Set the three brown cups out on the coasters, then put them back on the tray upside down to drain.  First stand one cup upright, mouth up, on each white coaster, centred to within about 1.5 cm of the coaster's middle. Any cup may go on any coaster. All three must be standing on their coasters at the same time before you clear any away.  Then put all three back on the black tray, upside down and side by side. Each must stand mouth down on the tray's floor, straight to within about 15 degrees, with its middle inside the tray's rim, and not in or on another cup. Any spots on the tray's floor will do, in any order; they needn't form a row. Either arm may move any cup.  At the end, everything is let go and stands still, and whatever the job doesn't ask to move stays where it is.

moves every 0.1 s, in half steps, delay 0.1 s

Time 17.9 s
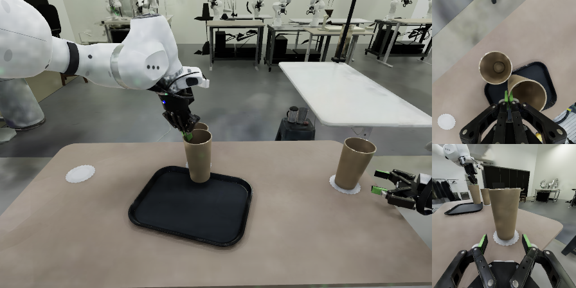C534 R622629394418510556557501582087e614528321 L479597409518598512581492442005e408516299

L500466500
L498492500
L498506500
hold
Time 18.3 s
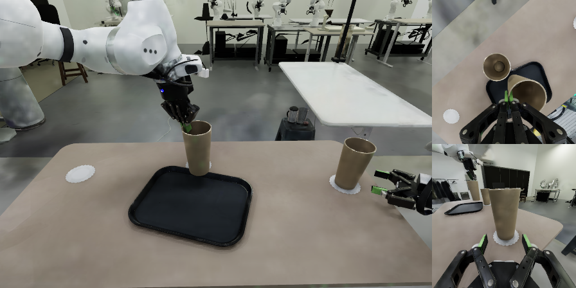C534 R622629394418510556557501582087e614528321 L479592409518598512581492442005e408515298

hold
hold
hold
L488500502
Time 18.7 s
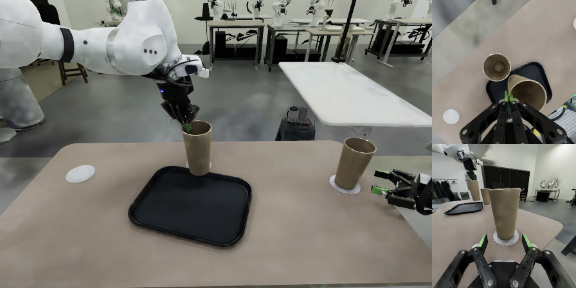C534 R622629394418510556557501582087e614528321 L479592410518598512581492442005e407515298

L478500502500502500496
L454502505500506500496
L442502506500506500496
L434504507500506500496
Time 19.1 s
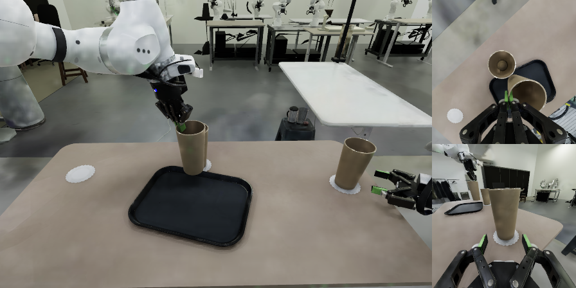C534 R622629394418510556557500582087e614528321 L470592411518598512580493440005e405514297

L438502507500506498496
L438502509500506498496
L435502509500506498496
L436504507500506500496
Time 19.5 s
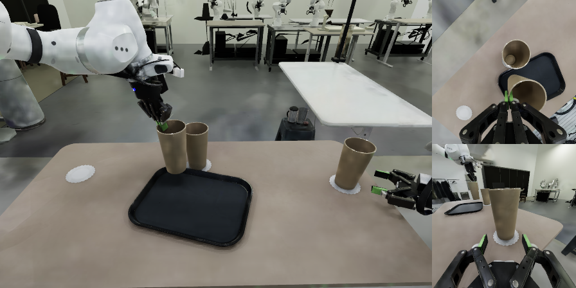C534 R622629394418510556557500582087e614528321 L456593413518598511577493437005e401513295

L440504504500506500496
L438502507500506498496
L436500507500506498496
L436502507500508498496
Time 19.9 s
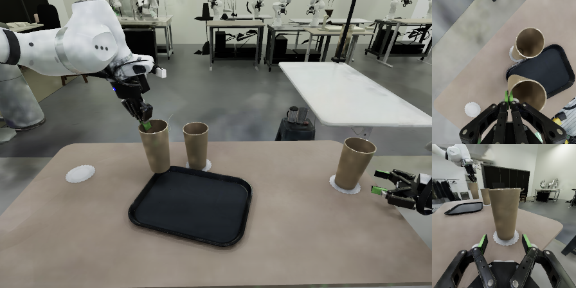C534 R622629394418510556557500582087e614528321 L442593415519598511575493434005e398512294

L440502506500508500496
L438502507500506498496
L436502507498506498496
L436502505498506498496
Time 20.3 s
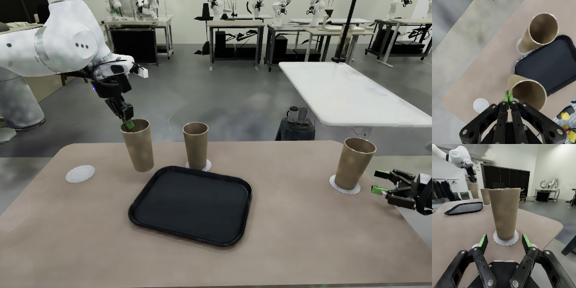C534 R622629394418510556557500582087e614528321 L428594417519598510571493430005e395512294

L438502509500506500496
L439502511500506500496
L438502509500506498496
L438502509500506498496
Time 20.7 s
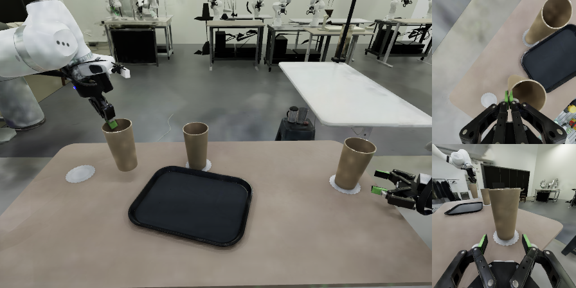C534 R622629394418510556557500582087e614528321 L415594419519598509568493427005e393512294

L438502509500506498496
L439502511498506498496
L437502513500508498496
L437502513500508500496
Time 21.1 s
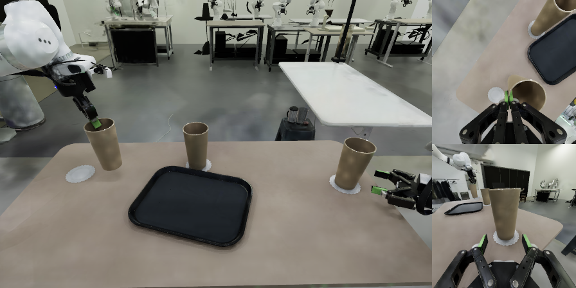C534 R622629394418510556557500582087e614528321 L401594421520598508565493424005e391513296

L438502509
L438502509498506498496
L439502511500508498496
L437506513500506498496
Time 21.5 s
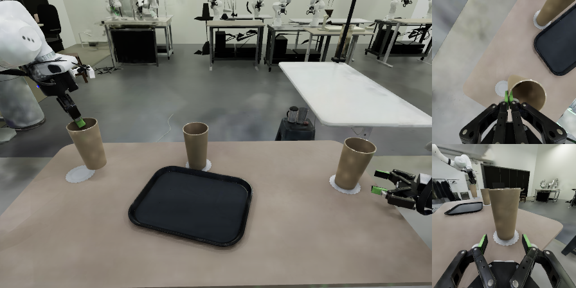C534 R622629394418510556557500582087e614528321 L387595423521598507562493422005e390514300

L439508511500506500496
L443518510500506500496
L447524511500506498496
L467534507
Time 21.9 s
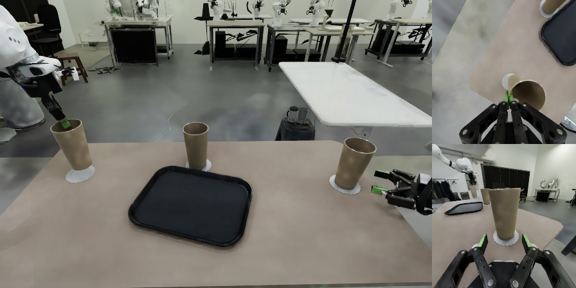C534 R622629394418510556557500582087e614528321 L374599424521598506558493419005e389516304

L479538506
L496536503
L500532502
L500522500
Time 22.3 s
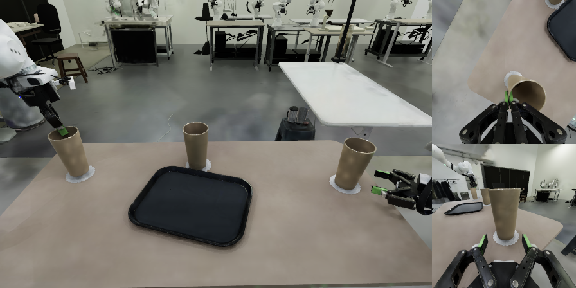C534 R622629394418510556557500582087e614528321 L372606425521598506558492419005e389517307

L500516502
L500508502
L500508502
L502508502500502500526
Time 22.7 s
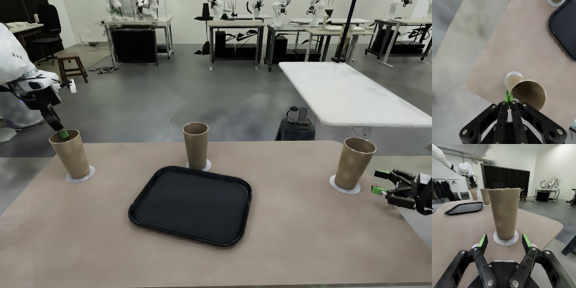C534 R622629394418510556557500582087e614528321 L372607425521598506558492419005e389517308

L502508502500502500526
L500494502502500498523
L500470502504500497514
L496442493506500491507
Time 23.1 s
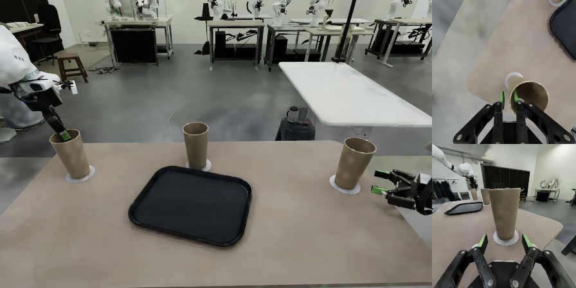C534 R622629394418510556557500582087e614528321 L372606426522597508558493419030e388517306

L497430486509500486500
L481448467514500481516
L473476450518502478513
L470502443519502476525
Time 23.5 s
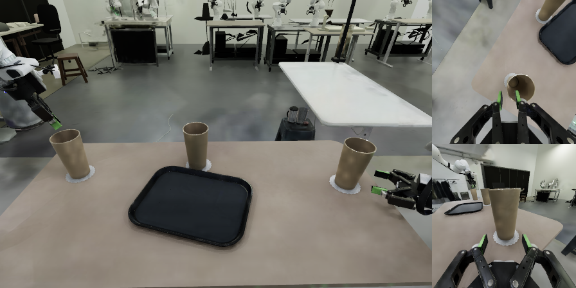C534 R622629394418510556557500582087e614528321 L368596420535592517557494418045e385514298

L470502445519500476516
L475506448521500473528
L475512450523500471519
L482522461525500470519
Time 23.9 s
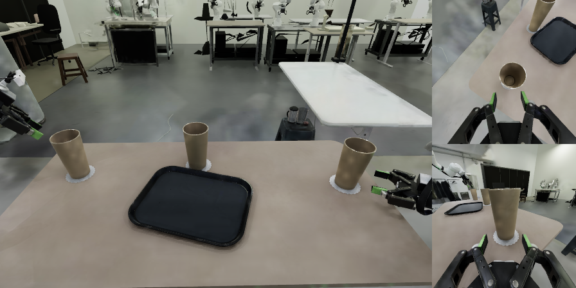C534 R622629394418510556557500582087e614528321 L362598409552580531557495418074e381511288

L490528471525500470509
L501536484523500471512
L502542489523500471500
L506548501525500470500
